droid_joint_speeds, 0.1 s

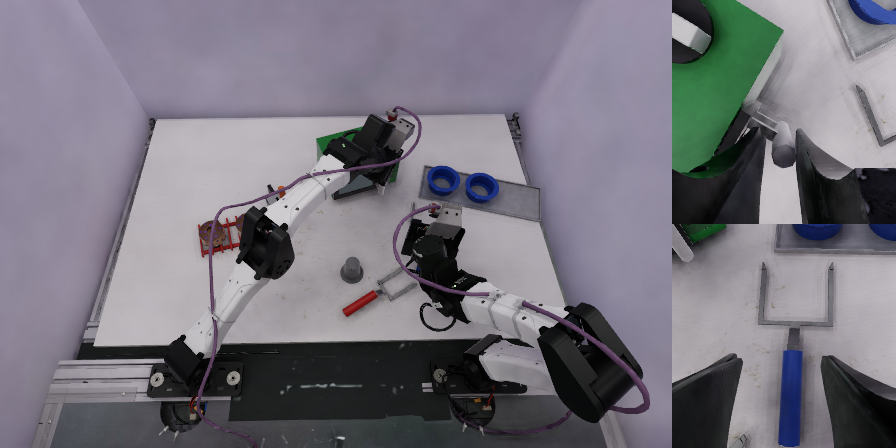R joints 34 67 20 19 39 23, 304 -217 89, 92 -15 -36, -19 -98 -7, 58. L joints -42 154 156 -47 1 -3, 482 -127 100, 52 -48 -71, -65 -76 4, 25. Camera -168 3 941, 51 0 -86, -1 -100 0

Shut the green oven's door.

[-0.45, 0.19, 0.27, 0.31, -0.99, -0.58, 0.37, -0.06, -0.30, -0.54, 0.25, 0.10, 0.15, 0.59]
